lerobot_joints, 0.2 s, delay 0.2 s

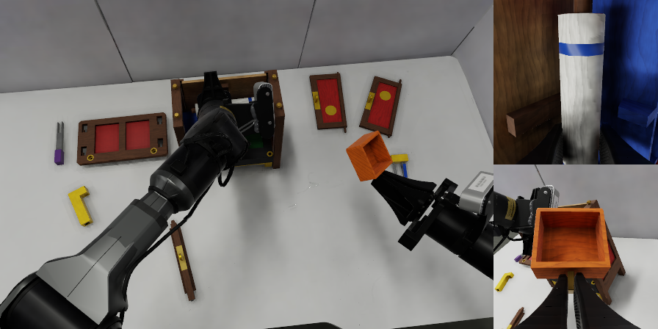R joints -14 73 -27 -78 -57 72, 311 -207 263, 73 66 -18, 56 -73 -39, 4. L joints -39 127 -111 37 49 31, 502 25 175, 65 2 -76, -76 -3 -65, 25. Camera 156 6 760, 37 -4 -93, -9 -100 1
{"right_j1.pos": -13.9, "right_j2.pos": 72.8, "right_j3.pos": -27.2, "right_j4.pos": -78.0, "right_j5.pos": -57.0, "right_j6.pos": 71.7, "right_grip.pos": 4, "left_j1.pos": -38.9, "left_j2.pos": 126.5, "left_j3.pos": -110.5, "left_j4.pos": 36.6, "left_j5.pos": 49.0, "left_j6.pos": 31.2, "left_grip.pos": 25}

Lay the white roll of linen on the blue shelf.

{"right_j1.pos": -13.9, "right_j2.pos": 72.8, "right_j3.pos": -27.2, "right_j4.pos": -78.0, "right_j5.pos": -57.0, "right_j6.pos": 71.7, "right_grip.pos": 0, "left_j1.pos": -38.7, "left_j2.pos": 127.5, "left_j3.pos": -109.9, "left_j4.pos": 37.0, "left_j5.pos": 48.2, "left_j6.pos": 30.5, "left_grip.pos": 0}
